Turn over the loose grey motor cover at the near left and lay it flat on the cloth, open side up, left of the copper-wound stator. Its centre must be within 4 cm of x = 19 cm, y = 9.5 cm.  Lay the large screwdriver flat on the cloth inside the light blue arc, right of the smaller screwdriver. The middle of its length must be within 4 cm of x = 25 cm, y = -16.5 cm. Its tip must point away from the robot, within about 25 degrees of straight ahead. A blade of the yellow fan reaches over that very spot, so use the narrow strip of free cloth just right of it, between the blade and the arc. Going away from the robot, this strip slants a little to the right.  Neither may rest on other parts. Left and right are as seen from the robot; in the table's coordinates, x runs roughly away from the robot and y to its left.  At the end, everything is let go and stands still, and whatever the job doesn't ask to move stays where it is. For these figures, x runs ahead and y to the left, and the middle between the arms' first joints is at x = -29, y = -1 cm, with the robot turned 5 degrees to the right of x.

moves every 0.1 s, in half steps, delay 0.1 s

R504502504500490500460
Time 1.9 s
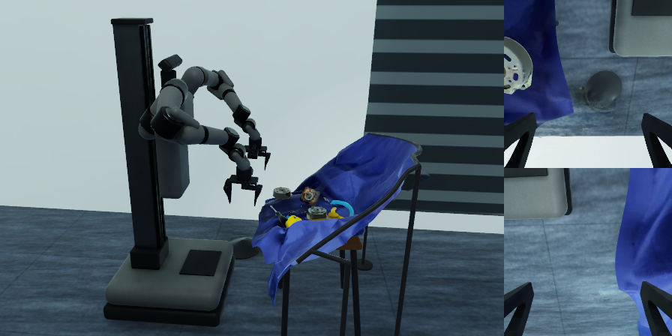C520 R489680643495600500599505485089e433590597 L501679735497600499401497511089e457591796

R508502503498478500460 L502500500
R515504504496468500463 L504500500
R517504508494462501483 L504502500
R517506510494458499500e517482512 L506504501e507486491
R517506510496458498500e517480512 L508504499e509484489
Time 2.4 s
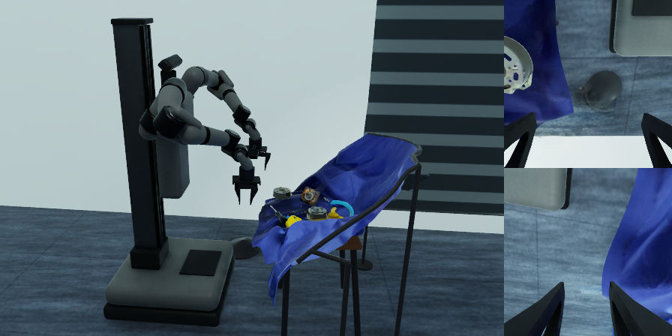C520 R492681645494600497599506509037e435590598 L501680735497600499401497511089e457591795

R525500507496460496500 L516498498
R531498507496460496500 L519498494
R519504508494458501500 L515504494
R515506508494458501500 L515504494
R515506508494460501500 L517506494
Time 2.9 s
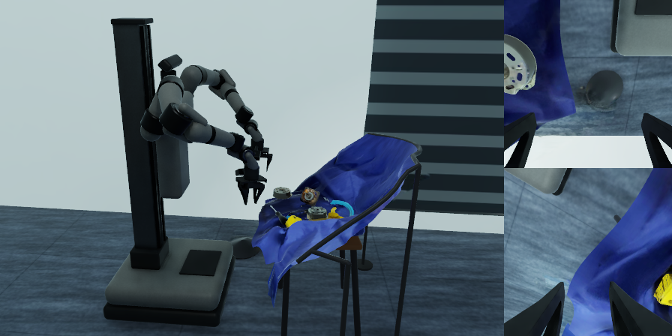C520 R498682649497600492588506547037e440588600 L504681735497600500401497511089e459590793

R517508506494460501500 L520506496e513494489
R517508506494458501500 L520506496e515494488
R519506508494458501500 L522504496
R519504508494460501500 L523504491
R523502508496460498500 L521506494500500498500
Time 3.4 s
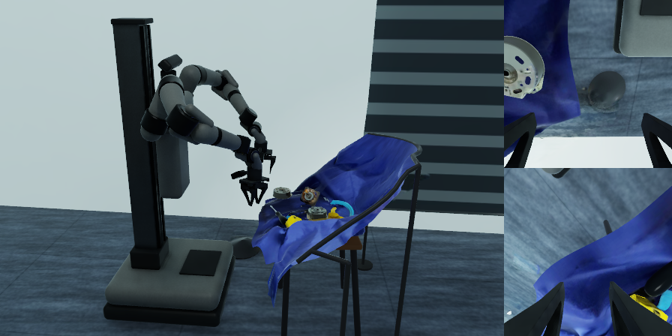C520 R501685653499599489568509573037e444589602 L508683734497600500401497511089e462591791

R523502508496460498500 L521506494
R525502507496460498500 L520508496
R525502509496458496500 L522508496
R525502509496458496500 L517510494
R523504512496460498500 L517510494
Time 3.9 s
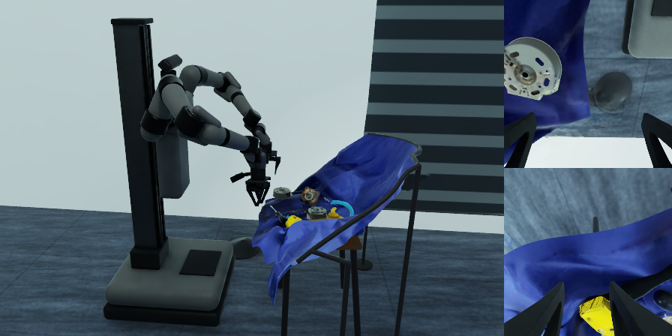C520 R505686655503599486537512592037e450591605 L513684733499600500401499510089e465592790

R525502511498460498500 L519508494500500498500
R523502512498458496500 L518508496
R523502510498458496500 L520508496
R519504508500460496500 L522510498
R519502508501460494500 L519510494
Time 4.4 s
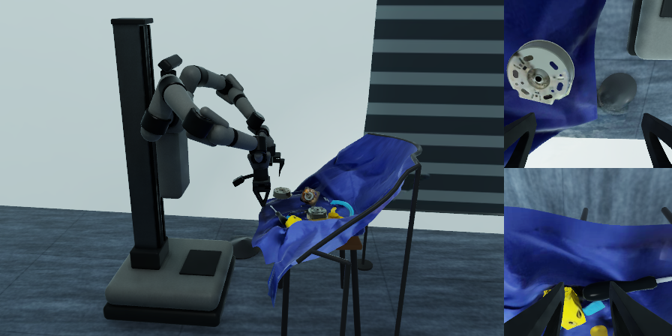C520 R510687658510599486502514599037e456593608 L518686732500600500400500510089e468595788

R515504506500460496500 L517510492
R515504506500460496500 L517508494
R515504506500460496500 L518508496
R515506506500460496500 L518510496
R513508507500460498500 L517510494
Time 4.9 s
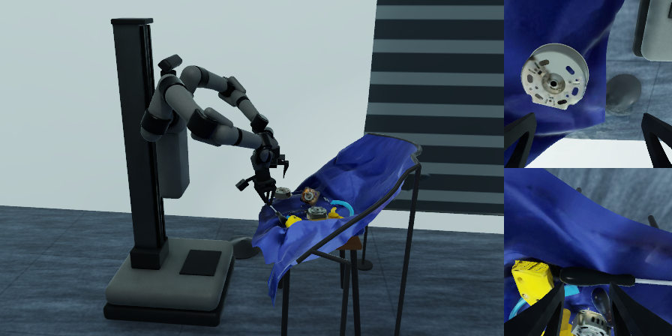C520 R514688661519598491467515593037e459595611 L522688731500600500400500510089e470597786

R511508507500460498500 L517510494
R511508505500460498500 L519508494
R509508505500460498500 L520508496
R507508507500458498500 L518508496
R507506509500460498500 L516508496
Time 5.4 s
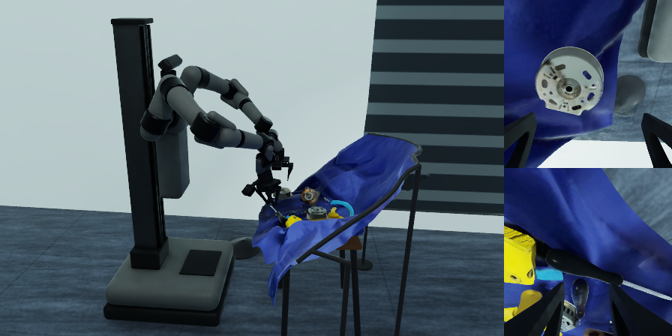C520 R518690663524597498437517576037e461598612 L527690730500600500400500510089e472600784

R499506506500476500500 L508506497
R496508504498476500500 L508506497
R502508504498468498500 L510506497500500500500
R503506506500474498500 L510504497
R508500501500478498500e508466517 L508504497
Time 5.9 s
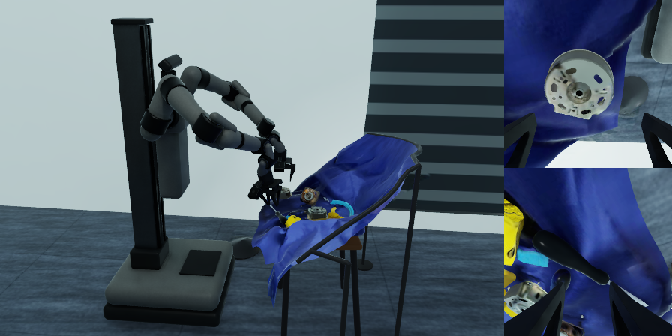C520 R520691666525597506418518555037e462598614 L530692729500600500400500510089e474601782

R508502497498476498500e511458523 L508504499
R514498496498474496500 L506504499
R514494500500484496500 L504502500
R504500498498486498500 L504502500
R500506496498480500500e509468525 L504502500
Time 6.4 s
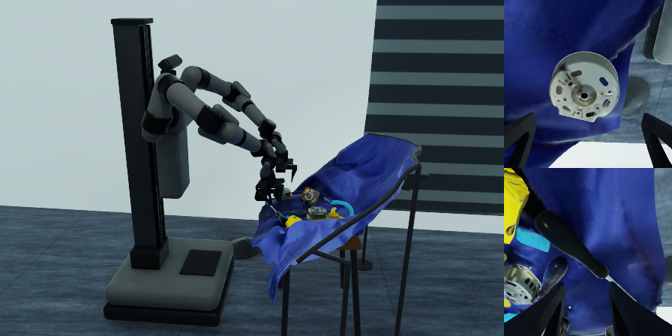C520 R521692667526596510411520540037e465592618 L531692729501600500400501509089e475602781

R506504497498476498500e512460533 L504504500
R512494497498482496500 L504502500
R513492507500480496500 L504502500
R506502499498476500500 L504502500
R504504496498476500500 L504502500
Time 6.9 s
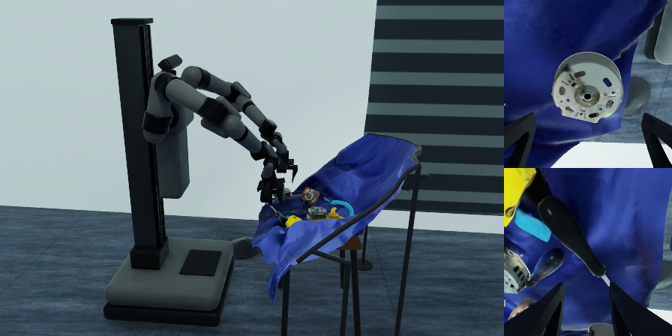C520 R523693669525596515405521525037e467587623 L532692728501600500400501509089e475602781

R508498499498482496500
R508498501498480496500
R506502497498476498500e510478537 L502502500
R505500493498484500500
R506494497
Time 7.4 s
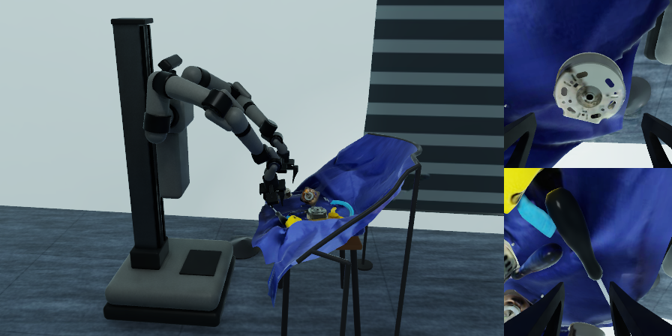C520 R524694669524595518403523507037e469583630 L532693728500600500400500510089e475603781

hold
R498498496
R497498494
R499498494
R500500496
hold
